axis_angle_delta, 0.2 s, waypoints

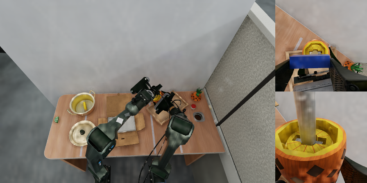R 435 -193 104, 83 45 -34, 56 -62 55, 82. L 378 -129 229, 58 -24 -78, 41 -74 53, 56. Camera -122 -37 1001, 56 -2 -83, -3 -100 0

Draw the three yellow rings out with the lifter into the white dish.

right position: 0.0 0.0 0.0; gripper: 6.0
left position: 0.3 -0.4 -0.6; rotation: -0.97 -0.25 0.01 0.5; gripper: 4.0
